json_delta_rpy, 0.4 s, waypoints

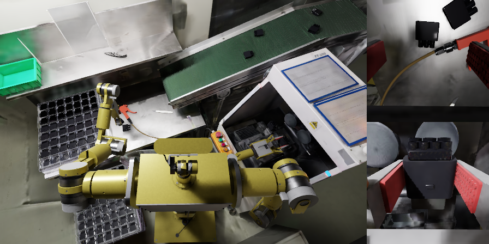R 303 -596 236, 32 -94 -7, -95 -32 -2, 49. L 518 432 150, 1 -1 -100, 97 23 1, 82. Camera -146 -1 1341, 47 0 -88, -1 -100 -1

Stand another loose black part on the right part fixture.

{"right": {"position": {"x": 0.1, "y": -0.1, "z": -4.2}, "rotation": {"roll": 0.2, "pitch": 0.2, "yaw": 0.0}, "grip": 0.08}, "left": {"position": {"x": 0.0, "y": 0.1, "z": 0.3}, "rotation": {"roll": 0.1, "pitch": 0.0, "yaw": -0.1}}}
